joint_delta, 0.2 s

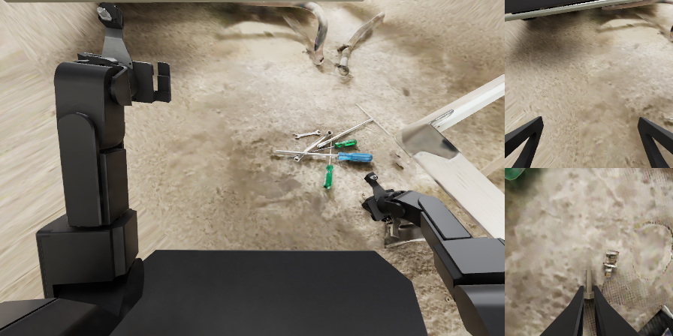R joints -12 24 6 -43 -3 35 28, 484 -363 19, 31 16 -94, 45 -89 0, 9. L joints 18 -10 1 112 4 -2 -73, 605 255 450, 83 6 -55, -1 -99 -13, 99. Torso joints 326. Base. Camera 220 27 756, 49 0 -87, 0 -100 0

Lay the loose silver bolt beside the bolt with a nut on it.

R500500500500500500500511 B500500500
